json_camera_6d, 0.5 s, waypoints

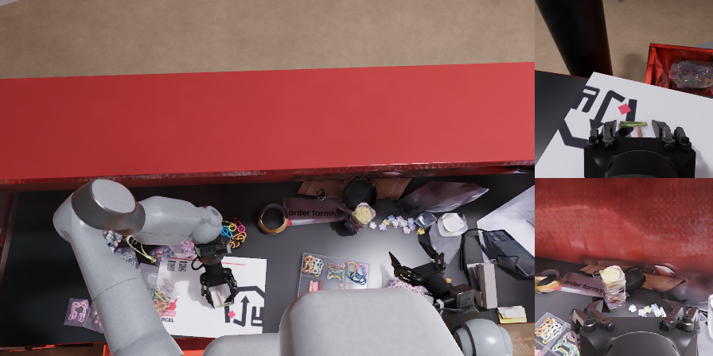R 368 188 1077, -25 -49 84, 95 -28 12, 89. L -130 372 1200, 16 89 44, -97 22 -9, 59. Camera 1271, 0 -38 -92
{"right": {"position": [0.368, 0.188, 1.077], "rotation": [-0.173, -0.826, -0.536, 0.954, -0.276, 0.118], "gripper": 0.089}, "left": {"position": [-0.130, 0.372, 1.200], "rotation": [0.178, 0.411, -0.894, -0.972, 0.218, -0.093], "gripper": 0.059}}

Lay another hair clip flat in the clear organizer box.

{"right": {"position": [0.368, 0.188, 1.077], "rotation": [-0.173, -0.826, -0.536, 0.954, -0.276, 0.118], "gripper": 0.089}, "left": {"position": [-0.130, 0.374, 1.207], "rotation": [0.184, 0.412, -0.892, -0.969, 0.226, -0.095], "gripper": 0.056}}
